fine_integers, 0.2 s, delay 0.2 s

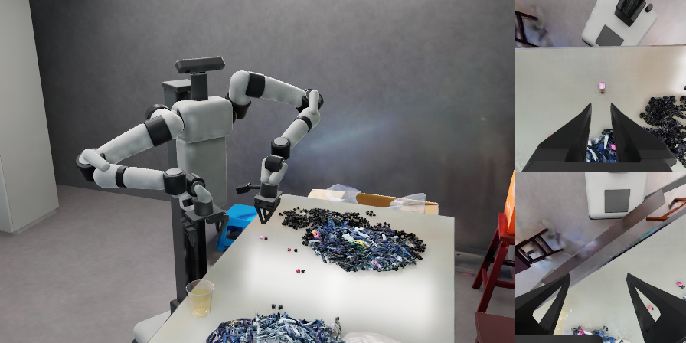R 346 -176 81, -3 4 -100, 4 100 4, 89. L 339 58 78, -8 -7 -99, -54 84 -1, 30. Base. Camera 1566 -863 806, -76 55 -34, 59 81 0
34614,-17576,8109,-613,-31135,-680,8931,33944,5820,7759,8602,-29178,666,3004,0,0,0

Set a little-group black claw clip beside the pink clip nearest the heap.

34623,-17579,8137,-611,-31136,-676,8872,34009,5978,9158,8664,-29189,638,3110,-5,-3,6
